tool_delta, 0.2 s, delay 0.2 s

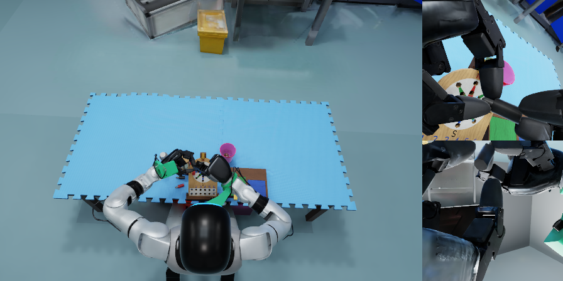R -24 885 413, -58 64 51, -69 -72 11, 28, tips 6 68 126, 2 106 119, -42 46 51. L -47 917 432, 86 38 -32, -45 29 -85, 5, tips -3 -84 124, -3 -95 120, -46 -48 60. Camera 1105, 2 85 52, 100 -2 0

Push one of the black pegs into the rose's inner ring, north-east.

R500499505502501503497t500500500i500500500 L500500500500500500495i500500500
